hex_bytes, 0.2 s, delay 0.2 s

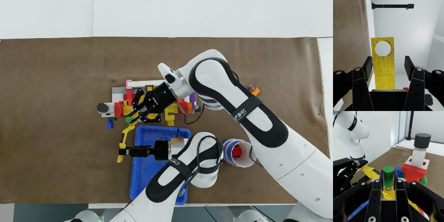R -119 604 47, -82 20 -54, -55 1 84, 20. L -157 661 -66, -100 1 -1, -1 -100 0, 59. Camera 858, 0 99 12, 100 0 0

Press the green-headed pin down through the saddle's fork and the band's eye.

7EC7EC81C7EA7B878CFFF80080080080080080053E
